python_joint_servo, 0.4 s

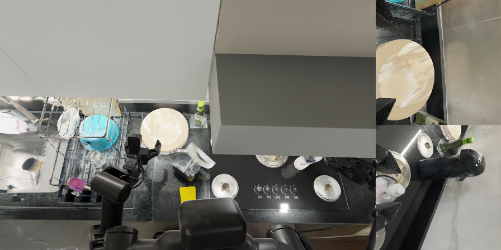R joints 32 -54 -50 -88 -34 15 70, 378 -568 260, 71 50 -50, 58 -82 0, 47. L joints 0 19 9 -143 46 80 22, 476 226 210, 80 -12 -59, -15 -99 0, 103. Camera 36 54 1279, 43 -1 -90, -1 -100 1
right.servo_j([0.566, -0.934, -0.874, -1.529, -0.600, 0.267, 1.226])
right.gripper.move(0.047)
left.servo_j([0.001, 0.329, 0.161, -2.491, 0.805, 1.404, 0.388])
left.gripper.move(0.103)

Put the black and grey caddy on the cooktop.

right.servo_j([0.696, -0.861, -0.979, -1.799, -0.582, 0.402, 1.173])
right.gripper.move(0.030)
